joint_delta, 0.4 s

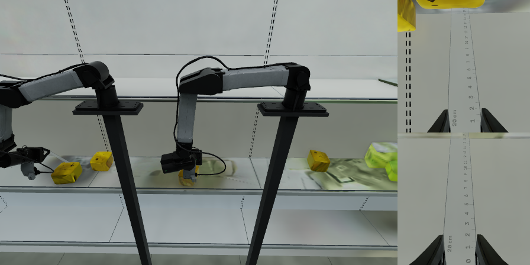R joints 94 184 100 -18 64 -79, 125 40 -285, 90 -2 -44, 2 100 -2, 27. L joints 92 195 132 -32 64 -85, 135 744 -290, 90 0 -44, 0 100 -1, 27. Camera -614 -1 255, 87 1 -50, 1 -100 0

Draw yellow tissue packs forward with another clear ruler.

R534358393398471600490 L514511526461501528489
